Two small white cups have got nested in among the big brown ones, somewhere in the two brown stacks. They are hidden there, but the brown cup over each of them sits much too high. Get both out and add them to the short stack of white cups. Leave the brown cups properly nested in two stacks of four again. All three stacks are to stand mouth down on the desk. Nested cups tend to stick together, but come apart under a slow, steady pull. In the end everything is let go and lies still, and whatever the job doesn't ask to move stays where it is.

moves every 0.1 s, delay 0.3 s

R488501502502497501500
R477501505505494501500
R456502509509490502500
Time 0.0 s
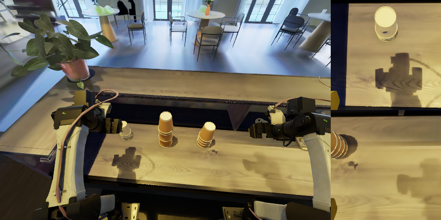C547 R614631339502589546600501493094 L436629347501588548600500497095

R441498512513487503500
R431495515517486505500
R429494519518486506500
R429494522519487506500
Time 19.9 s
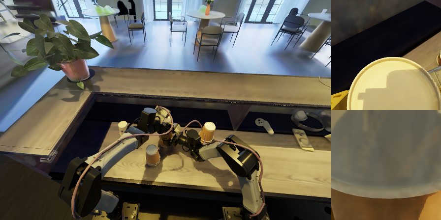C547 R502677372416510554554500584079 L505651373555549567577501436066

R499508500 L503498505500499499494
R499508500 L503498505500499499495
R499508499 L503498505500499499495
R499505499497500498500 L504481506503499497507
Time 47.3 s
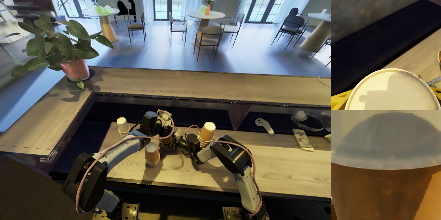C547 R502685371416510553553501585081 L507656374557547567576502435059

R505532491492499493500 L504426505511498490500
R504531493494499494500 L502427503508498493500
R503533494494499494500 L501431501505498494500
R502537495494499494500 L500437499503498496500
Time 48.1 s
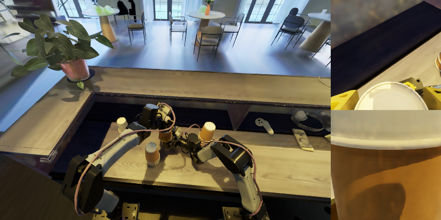C547 R502687371416509554554501584081 L507639376556546569577502436057

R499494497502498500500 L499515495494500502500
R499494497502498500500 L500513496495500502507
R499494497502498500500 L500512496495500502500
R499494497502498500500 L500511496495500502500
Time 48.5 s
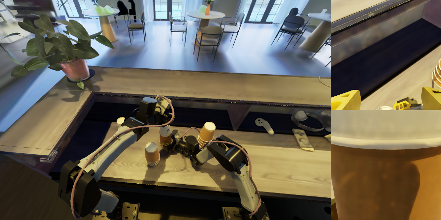C547 R503692371417513554555502584081 L507634375556545569577501436055

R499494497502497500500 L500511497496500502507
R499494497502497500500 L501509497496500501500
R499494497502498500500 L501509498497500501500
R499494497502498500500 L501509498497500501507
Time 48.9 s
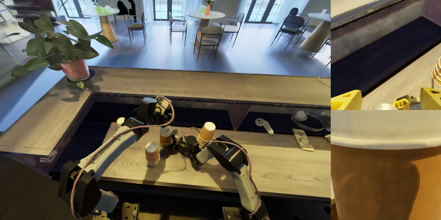C547 R503692371417513554555502584081 L507635375556546569577501436052

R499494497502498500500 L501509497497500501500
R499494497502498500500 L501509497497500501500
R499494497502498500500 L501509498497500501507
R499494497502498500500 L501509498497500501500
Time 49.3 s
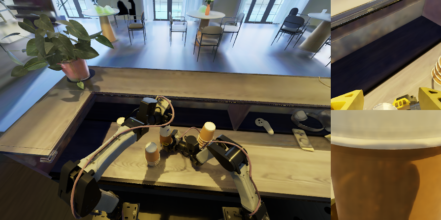C547 R503692371417513554555502584081 L507635375556546569577501436048

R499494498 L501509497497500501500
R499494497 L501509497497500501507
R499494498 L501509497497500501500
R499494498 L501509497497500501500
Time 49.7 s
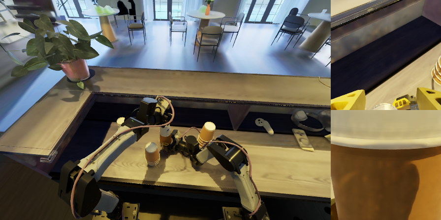C547 R503692371417513554555502584081 L507635375556546569577501436046

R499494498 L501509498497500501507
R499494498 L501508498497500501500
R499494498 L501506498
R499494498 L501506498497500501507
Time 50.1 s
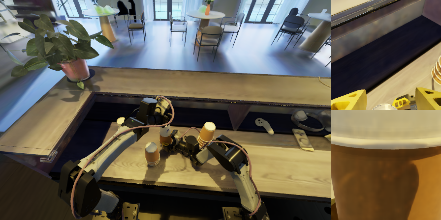C547 R503692371417513554555501584081 L507635374556547568577501436043

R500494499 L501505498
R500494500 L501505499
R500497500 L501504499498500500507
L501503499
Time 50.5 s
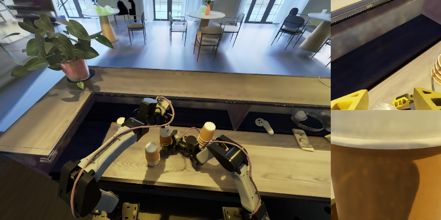C547 R503691371416513553554501584081 L507636374556547568577501436039

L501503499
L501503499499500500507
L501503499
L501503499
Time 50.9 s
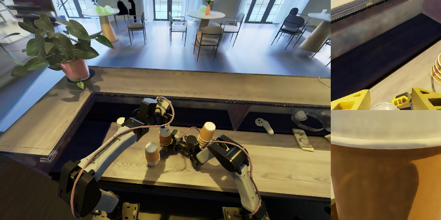C547 R503691370416512553553501585081 L507636374556548568577500436037

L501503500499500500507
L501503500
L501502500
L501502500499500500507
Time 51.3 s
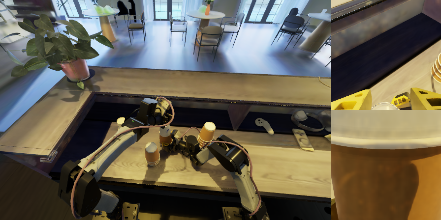C547 R503691370416512553553501585081 L506636374556548568577500436034

L502502500
L501502500
L501502500499500500507
L501502500
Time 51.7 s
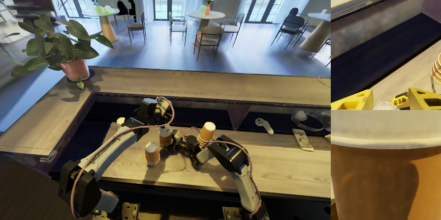C547 R503691370416512553553501585081 L506636374556548568577500436030

L501502500
L501503500499500501507
L501502500
L501502500
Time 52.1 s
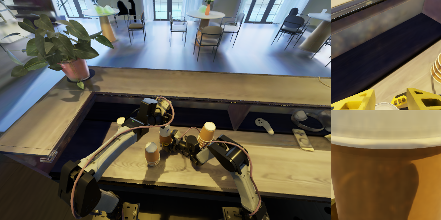C547 R503691370416513553553501585081 L506636374556548568577500436028

L501502500499500501507
hold
hold
L500501501500500500507
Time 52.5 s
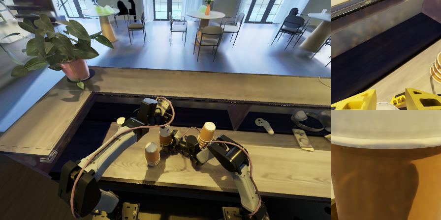C547 R503691370416513553553501585081 L507636374556548568577500436025

hold
hold
L501501501500500500507
hold
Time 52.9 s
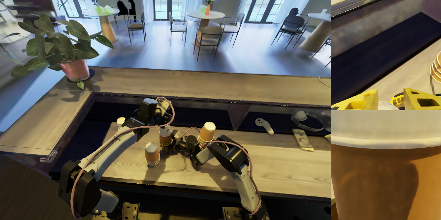C547 R503691370416513553553501585081 L507637374556548567577500436022

hold
L500501501500500500507
hold
hold
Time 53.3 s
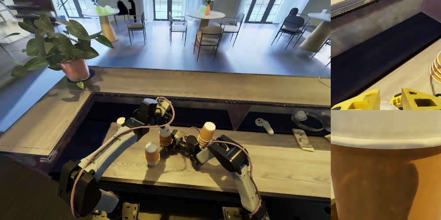C547 R503691370416513553553501585081 L507637374556548567577500436019

L500500501500500500507
hold
hold
L500500501500500500507
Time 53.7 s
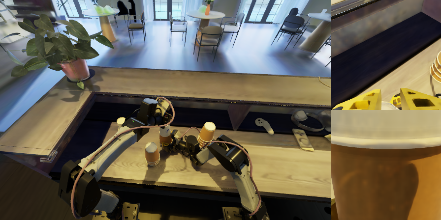C547 R503691370416513553553501585081 L507637374556549567577500436016

hold
hold
L500499500500500500507
hold
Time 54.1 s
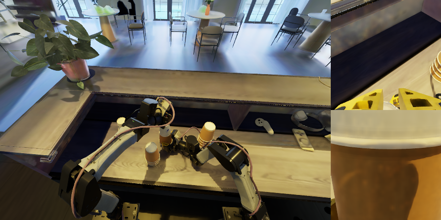C547 R503691370416512553553501585081 L507637374556549567577500436013

hold
L500499500500500500507
hold
hold
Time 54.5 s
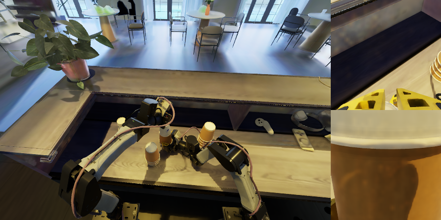C547 R503690370416512553553501585081 L507637374556549567577500436010

L500499500500500500507
hold
hold
L500499500500500500507
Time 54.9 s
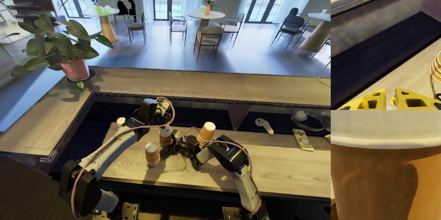C547 R503690370416512553553501585081 L507637374556549567577500436007

hold
hold
L500498501501500500507
L500498501
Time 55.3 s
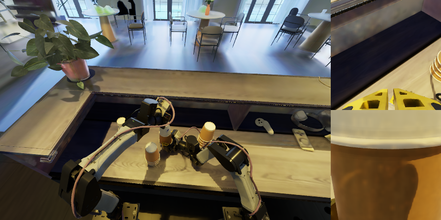C547 R503690370416512553553501585081 L507637374556549567577500436004

L500498501
L500498501501500500507
L500498501
L500498501
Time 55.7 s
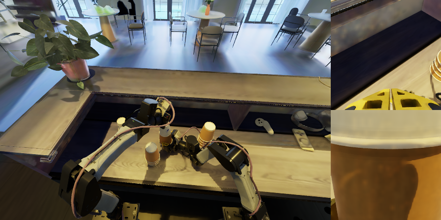C547 R503690370416512553553501585081 L507637374556549567577500436001

L500498501
R500499500501500501500 L496501497501500499540
R500498500502500503500 L491504493501500499540
R500498500503500504500 L488508489501500499540
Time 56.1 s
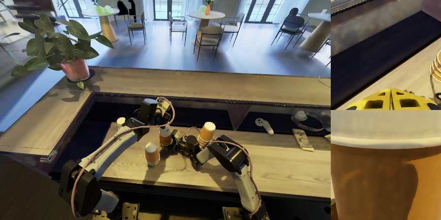C547 R503690370416512553553501585081 L507637374556549567577500436000

R500500500503500504500 L486510486501500499540
R500505500502500504500 L485508487502502498536
R500509500500500503500 L485508489503504498516
R500515499 L486512490503506498500
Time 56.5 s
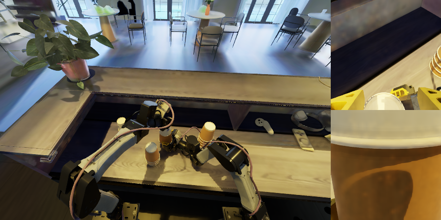C547 R503687371416507553553499585081 L505641371555551566577499436067

R500517499496500500500 L489515489503507499500
R500516499496500499500 L491515489504508499500
R500517499496500499500 L492514489504509499500
R500517500496500499500 L495506493504507499500
